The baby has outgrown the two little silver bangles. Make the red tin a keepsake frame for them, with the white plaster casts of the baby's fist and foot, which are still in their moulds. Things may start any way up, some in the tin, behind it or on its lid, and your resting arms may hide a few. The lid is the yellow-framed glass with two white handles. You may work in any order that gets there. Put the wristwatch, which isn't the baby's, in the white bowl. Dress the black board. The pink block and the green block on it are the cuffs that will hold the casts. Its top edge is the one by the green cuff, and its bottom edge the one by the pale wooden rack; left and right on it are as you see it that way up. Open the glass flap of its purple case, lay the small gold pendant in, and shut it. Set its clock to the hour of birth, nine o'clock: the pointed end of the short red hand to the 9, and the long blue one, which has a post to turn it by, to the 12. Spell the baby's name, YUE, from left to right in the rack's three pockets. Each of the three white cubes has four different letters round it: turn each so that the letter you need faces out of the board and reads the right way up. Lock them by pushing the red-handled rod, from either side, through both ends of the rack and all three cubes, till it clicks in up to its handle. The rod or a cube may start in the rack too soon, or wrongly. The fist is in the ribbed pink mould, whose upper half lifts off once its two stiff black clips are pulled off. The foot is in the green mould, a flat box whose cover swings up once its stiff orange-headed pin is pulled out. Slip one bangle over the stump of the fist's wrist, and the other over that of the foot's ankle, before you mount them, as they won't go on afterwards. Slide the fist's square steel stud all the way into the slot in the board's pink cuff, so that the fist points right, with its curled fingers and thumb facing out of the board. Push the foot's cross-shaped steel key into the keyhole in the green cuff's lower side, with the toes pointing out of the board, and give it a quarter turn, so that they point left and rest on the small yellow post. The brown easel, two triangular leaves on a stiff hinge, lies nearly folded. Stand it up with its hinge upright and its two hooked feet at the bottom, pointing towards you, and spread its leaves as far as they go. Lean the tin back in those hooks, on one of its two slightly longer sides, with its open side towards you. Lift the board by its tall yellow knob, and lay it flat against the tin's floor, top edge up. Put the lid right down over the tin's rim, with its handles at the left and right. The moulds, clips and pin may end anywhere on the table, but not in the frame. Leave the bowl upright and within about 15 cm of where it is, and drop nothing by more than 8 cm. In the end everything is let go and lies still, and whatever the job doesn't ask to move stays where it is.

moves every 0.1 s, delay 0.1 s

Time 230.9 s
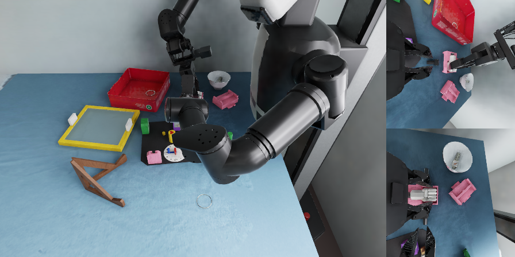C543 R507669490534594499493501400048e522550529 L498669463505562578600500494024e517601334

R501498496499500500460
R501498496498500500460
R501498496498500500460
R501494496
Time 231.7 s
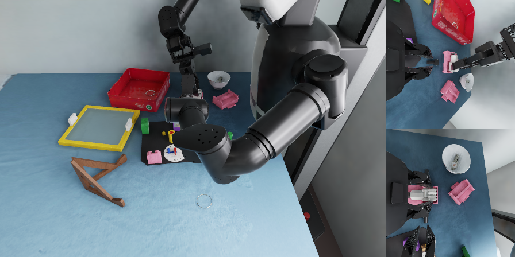C543 R507665490534594498493501400046e524548530 L498669463505562578600500494024e517601334

R500476496
R501485496
R501494496
R502498497
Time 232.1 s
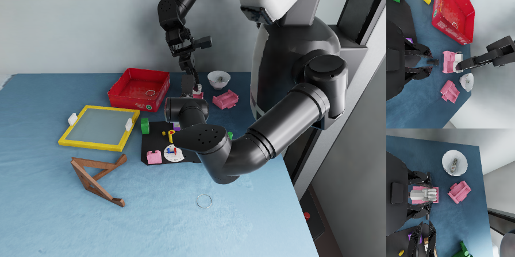C543 R507659490533594498493501400046e526544530 L498669463505562578600500494024e517601334

R501497497
R501497497
R501498497
R501498496
R501498496
R501498496
R501498496
R501498497
R501498497
R501498498
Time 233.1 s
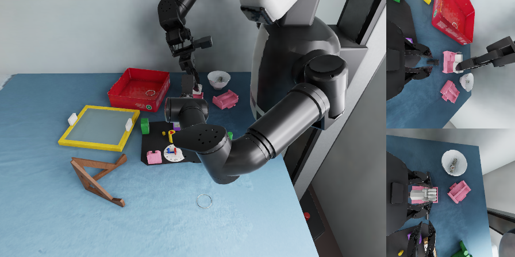C543 R507659489534594498493500400046e526544530 L498669463505562578600500494024e517601334

R500498498
R500499498
R500499498
R500499498
R500499498
R500499498
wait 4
L499499499501500500500e501500498
L498497496503500500500e503499493
L495494492505499499500e506497487
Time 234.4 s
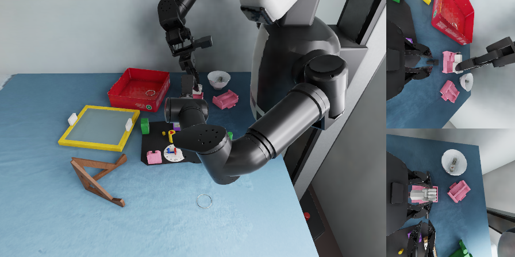C543 R507658489534594497493500400046e526544530 L498669463505561579600500493024e518601333

L492491487507497499500e509495482
L490487482509496499500e513494477
L490484477511495499500e517493473
L489479474513495500500e520491471
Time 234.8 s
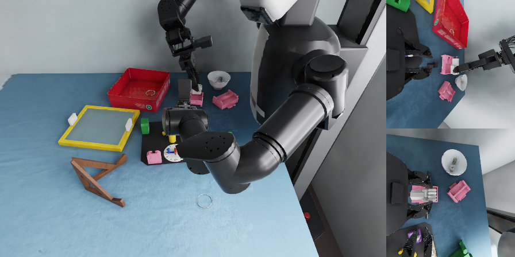C543 R507658489534594497493500400046e526544530 L494663457502550586600500497024e522599326

L488475469514494500500e523490470
L487470464515493501500e526490470
L488466460516493502500e529489470
L490463457516492503500e531489472
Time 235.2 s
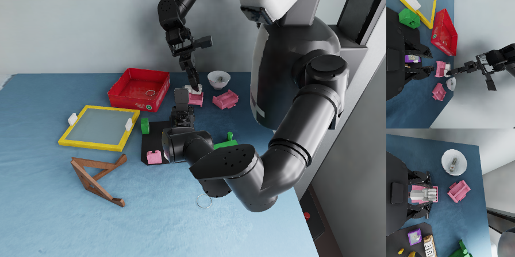C543 R507658489534594497493500400046e526544530 L489650445494530595600501506024e532595314

L491462455516492503500e532490474
L494461454515492504500e532491477
L495462454514492505500e531491480
L498463457513492505500e529492483
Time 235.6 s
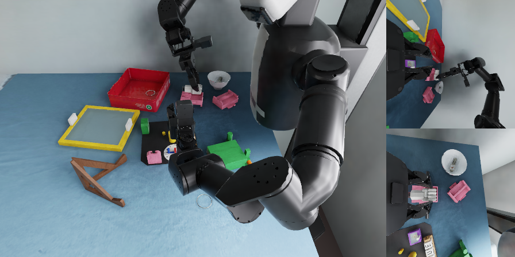C543 R507658489534594497493500400046e526544530 L486633427482506598598505518024e544592305

L500468462511493505500e526494487
L502473468509494504500e522495490
L502481475507496503500e516497493
L502489485504498502500e509498497
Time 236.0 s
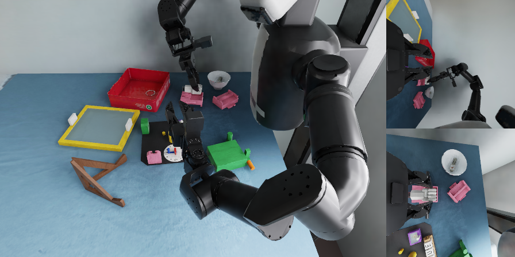C543 R507658489534594497493500400046e526544530 L486621414474491596596508527024e554589300

L500497494e503500499
hold
hold
hold
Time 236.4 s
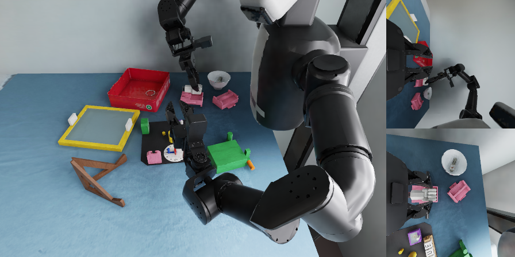C543 R507658489534594497493500400046e526544530 L487618410472487595595509529024e556588299

hold
R494500486500499506490
R489500472499498512490
R491498472498496511490
R491498473498496511490
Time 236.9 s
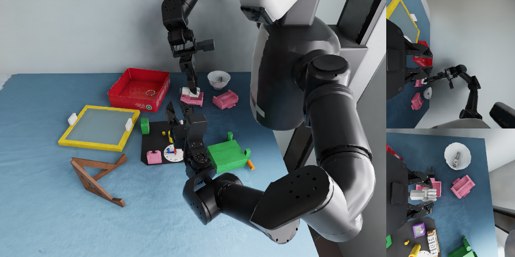C543 R504659482524597497494498400046e527542530 L487618410472487595595509529024e556588299

R487500470499496514490
R492499474499496511490
R492498474499495511490
R486499470499494514490
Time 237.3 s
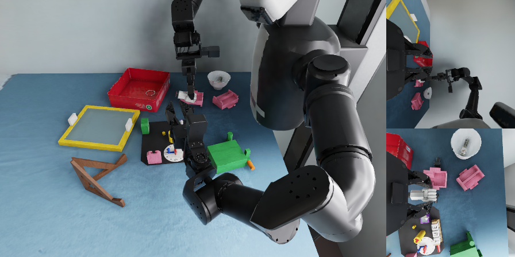C543 R499659471507600496500496400046e527539528 L487618410472487595595509529024e556588299

R492499475499495511490
R492499475499494511490
R487499471499493513490
R492499477499494509490
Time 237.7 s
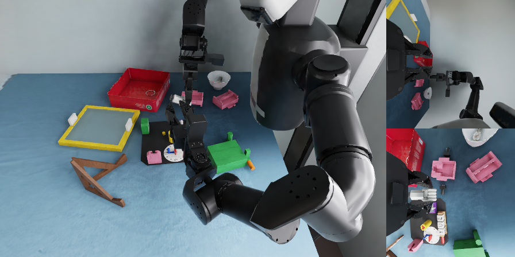C543 R493658460489599494508495400046e526538524 L487618410472487595595509529024e556588299

R492500477499494510490
R486499472499492514490
R494500479500493509490e492495482
R493500480500493508490e492495480
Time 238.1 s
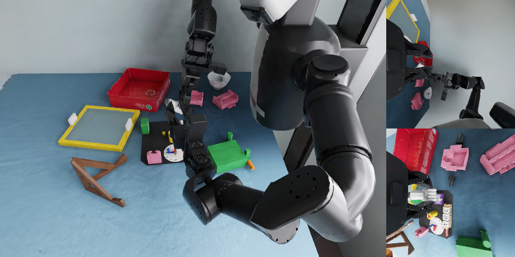C543 R488657450473596491519495402046e522537518 L487618410472487595595509529024e556588299

R485497475500491513490
R484496472500488515490
R487498474500487513490
R486497477500487512490
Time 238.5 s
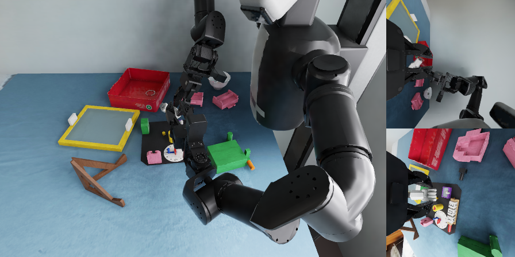C543 R482656440458589485533500406046e518535509 L487618410472487595595509529024e556588299

R486496479501486512490
R486495482501485511490
R486494484500485510490
R485492488500485510490
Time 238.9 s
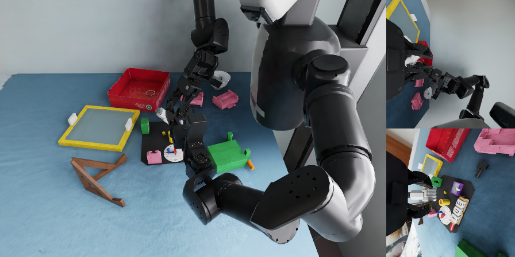C543 R477654430448581474552507415046e517534503 L487618410472487595595509529024e556588299

R486491489500484509490
R488490492500484508490
R489489495500484507490
R490489497499483506490e508497515
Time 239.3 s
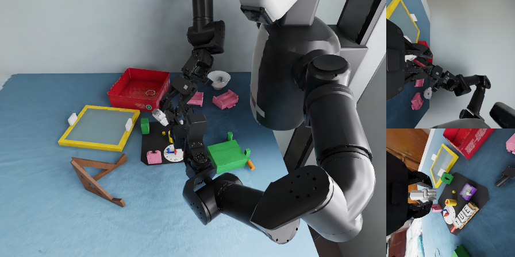C543 R473650425446575462568513428046e517533502 L487618410472487595595509529024e556588299

R490487499499483505490e508497517
R493486501498484504490
R494484500498483503490
R496485502498483502490
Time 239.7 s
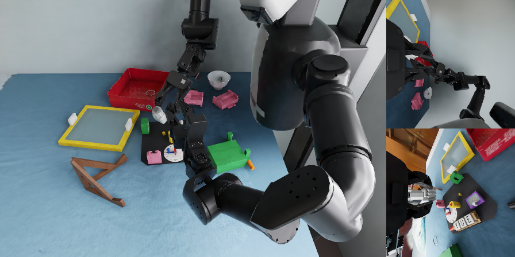C543 R471645423455571445586517452046e521531508 L487618410472487595595509529024e556588299

R496483503497483503490
R499483503496483501490
R500482503496483500490
R501481503495483500490
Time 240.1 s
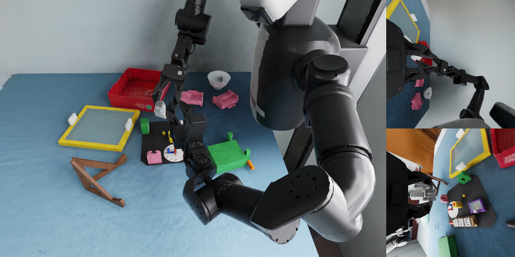C543 R472639423472568432596516476046e525531514 L487618410472487595595509529024e556588299

R503481502495484500490
R505481502495484499490
R508480501494483498490e501513516
R509480501493484498490e499516515
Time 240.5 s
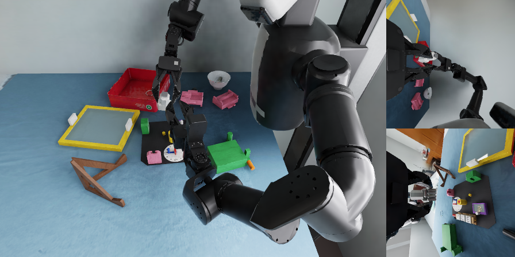C543 R476631424492563423599513501046e526533520 L487618410472487595595509529024e556588299

R510479499493484497490
R513479499493483497490
R513478498493483497490
R507488499496491498490
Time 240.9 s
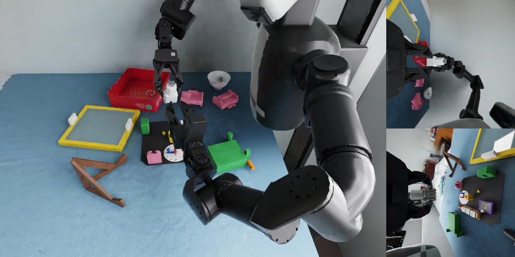C543 R482623424516556419596509525046e525538523 L487618410472487595595509529024e556588299

R499496499
hold
hold
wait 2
L499499505500500500538
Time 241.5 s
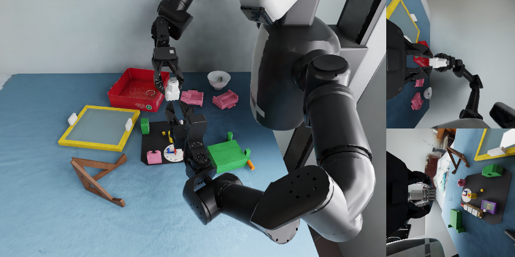C543 R482621424520554418595509529046e524539523 L487618410472487595595509529024e556589299

L498498509500500500538
L500498508500500500529
L500497509499500500511
L499497510
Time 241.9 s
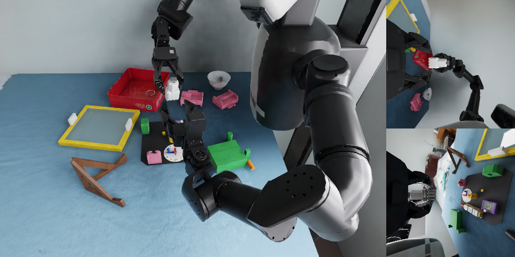C543 R482621424520554418595509529046e524539523 L486618412471487595595509530061e555589299

L500495509
L500496508
L499497508
L499497509
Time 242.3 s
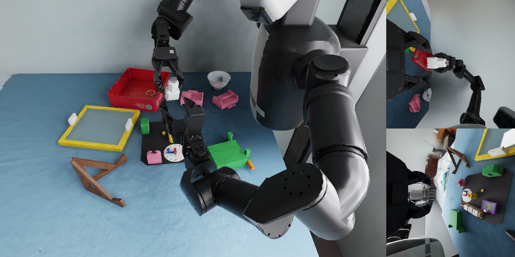C543 R482621424520554418595509529046e524539523 L485618414471488595595509530062e554589300

L500497507
L500497506
L500498506
L500498507
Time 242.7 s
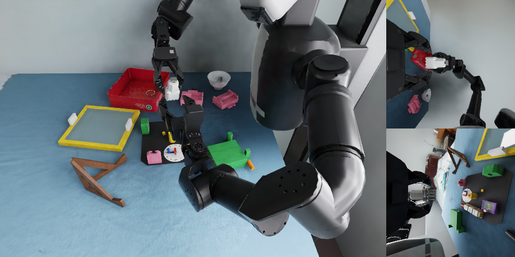C543 R482621424520554418595509529046e524539523 L485617417471488595595509530062e552589300

L500498506
L500498506
L500498505
L500498504
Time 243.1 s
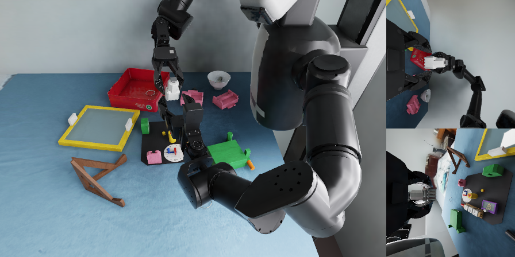C543 R482621424520554418595509529046e524539523 L484617419471488595595509530062e551589301

L500498504
L500498504
L500498504
L500498504
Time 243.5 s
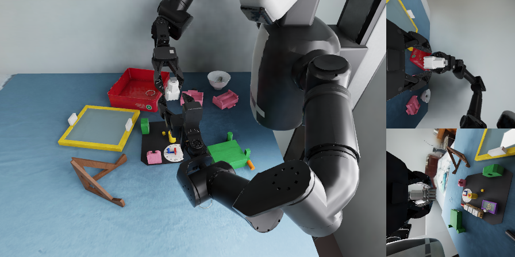C543 R482621424520554418595509529046e524539523 L484617420471488595595509530062e550589301

L500498504
L500498504
L500498504
L500498504
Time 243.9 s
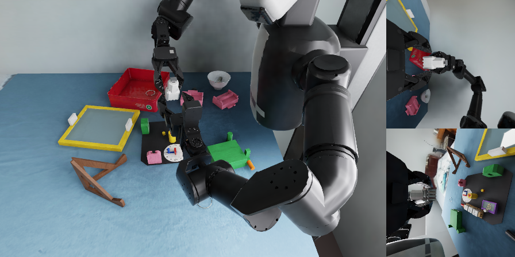C543 R482621424520554418595509529046e524539523 L484617421471488595595509530062e549589302

L501498504
L501498504
L500498504
L500498504
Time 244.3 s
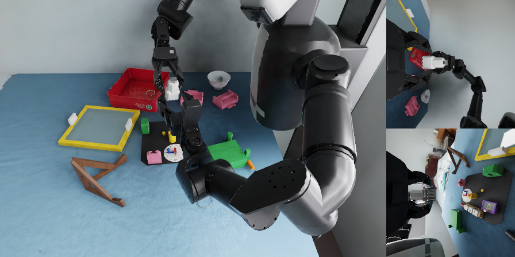C543 R482621424520554418595509529046e524539523 L483616422471488595595509530062e548589302

L500498502500500500460
L500499501500500500460
L500498501500500500460
L500499501500500500460
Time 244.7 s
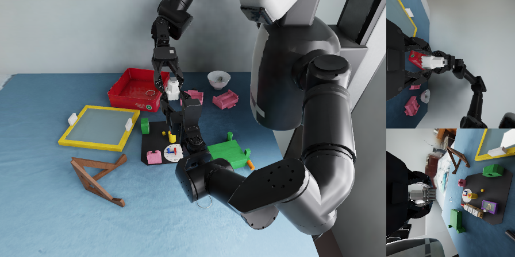C543 R482621424520554418595509529046e524539523 L483616422472488595595509529046e548589302

L500499501500500500460
L500499501500500500460
hold
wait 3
R501500499500500500515
